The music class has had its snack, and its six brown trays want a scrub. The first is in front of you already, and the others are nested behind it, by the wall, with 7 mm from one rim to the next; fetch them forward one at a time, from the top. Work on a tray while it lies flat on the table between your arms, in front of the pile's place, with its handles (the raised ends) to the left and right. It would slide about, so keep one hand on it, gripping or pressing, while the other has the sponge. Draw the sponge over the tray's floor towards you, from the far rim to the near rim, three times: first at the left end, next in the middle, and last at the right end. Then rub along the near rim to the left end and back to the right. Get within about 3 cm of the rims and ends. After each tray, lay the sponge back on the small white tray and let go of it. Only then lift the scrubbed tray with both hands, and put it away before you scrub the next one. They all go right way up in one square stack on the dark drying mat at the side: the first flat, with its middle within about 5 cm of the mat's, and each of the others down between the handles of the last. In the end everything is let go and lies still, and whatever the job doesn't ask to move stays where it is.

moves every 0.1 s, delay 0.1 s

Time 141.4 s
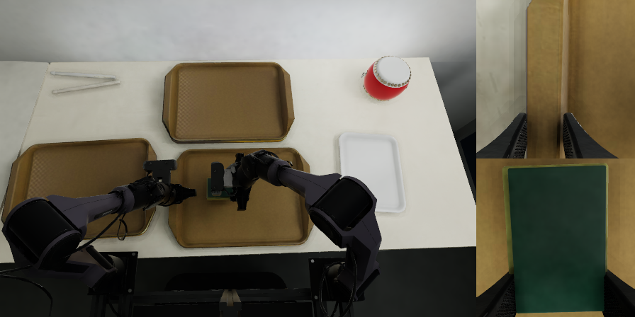C569 R500725317475597501497499600056 L454727308509596526599490503027

R523509533 L500502499
R522509531 L500502499
R522509531 L500502499
R523510532 L499502499
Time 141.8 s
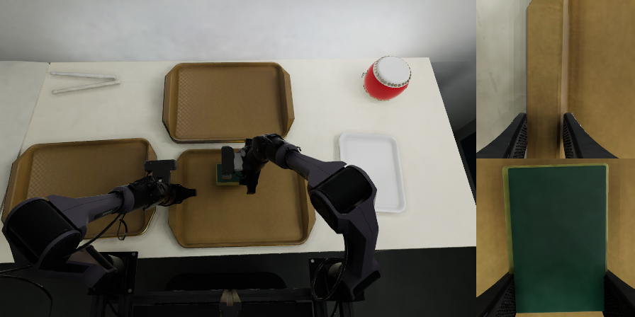C569 R506726328475597501497499600056 L454727308509596526599490503027

R522511530 L499502499
R516514518 L499502499
R510517505 L500502499
R507515483 L500502499
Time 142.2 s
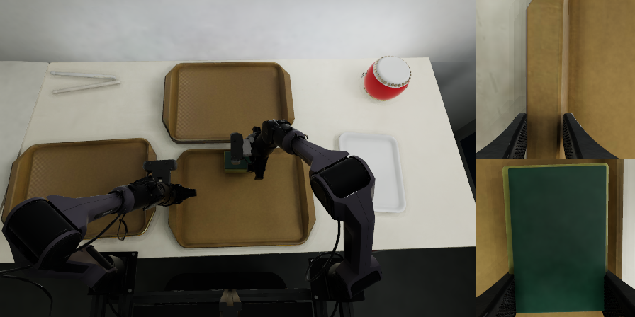C569 R512729337475597500498499600056 L454727308509596526599490503027

R506511467 L500502499
R506508459 L499502499
R506507452 L499502500
R506507449497500498490 L499502499
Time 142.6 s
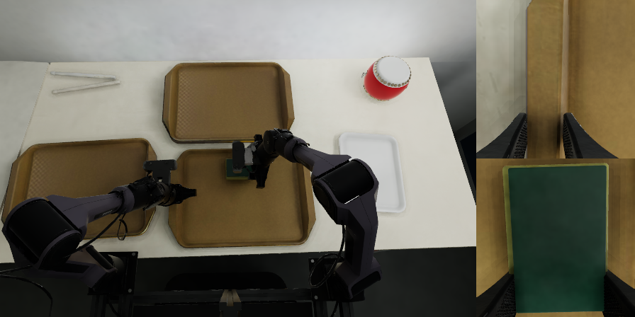C569 R512730328475597501498498600056 L454727308509596526599490503027

R507507451497500498490 L500502499
R507507451497500498490 L500502499
R508508450497501499490 L500502499
R508507451497501499490 L500502499
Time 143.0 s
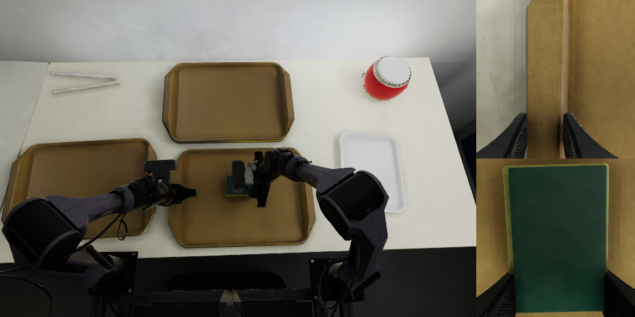C569 R512730314475597501497498600056 L454727308509596526599490503027

R508507450496501498490 L500502499
R508507449496500498490 L499502499
R509507451496500498490 L499502499
R509507452497501498490 L499502499
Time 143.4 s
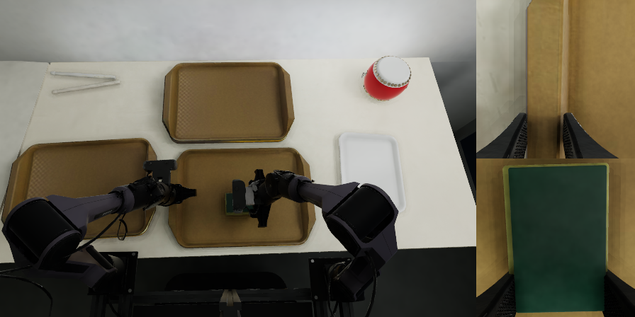C569 R512730300474597501497498600056 L454727308509596526599490503027

R509507455497501498490 L500502499
R510507460497501498490 L500502499
R510506466496501497490 L500502499
R510506474496501497490 L499502499
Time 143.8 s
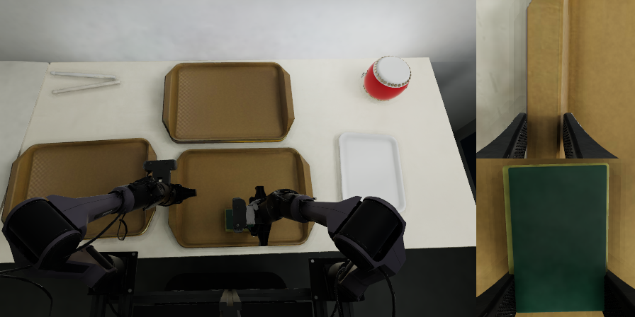C569 R512730289474596501497498600056 L454727308509596526599490503027

R509502482496501497490 L499502499
R509498488497501497490 L499502499
R508489491497501498490 L500502499
R508482492497500498490 L500502499
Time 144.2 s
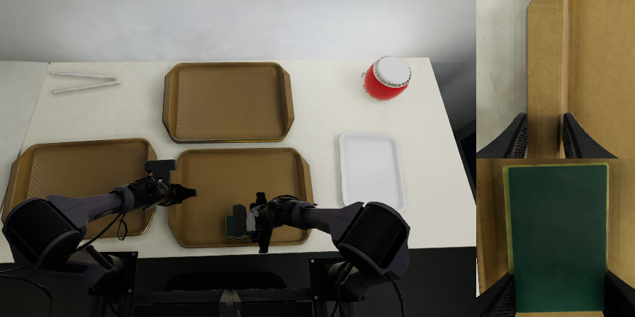C569 R513728286474597501498499600056 L454727308509596526599490503027

R508487493498500497490 L500502499
R506495495498500497490 L499502499
R504500497 L499502500
R503501498 L499502499
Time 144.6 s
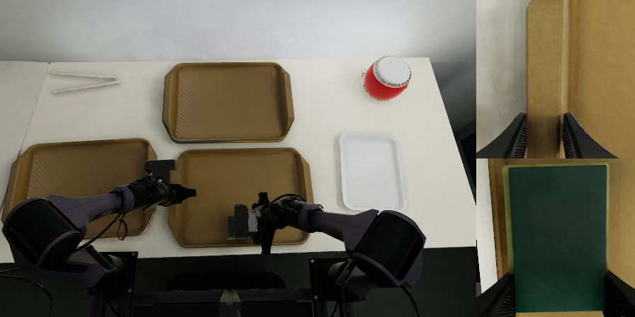C569 R514725285475597500499500600056 L454727308509596526599490503027

R503501498 L500502499
R503501498 L500502499
R503501498 L500502499
R502501499 L500502499
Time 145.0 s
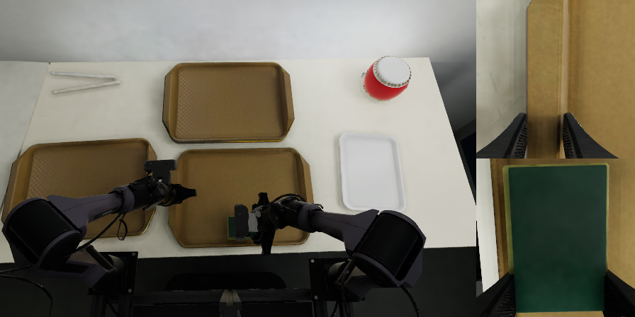C569 R514725284476597499498501600056 L454727308509596526599490503027

L499502499
L499502499
L499502499
L500502499
L500502499
R507501513 L500502499
R514502526500502500490 L499502499
R516503531 L499502499
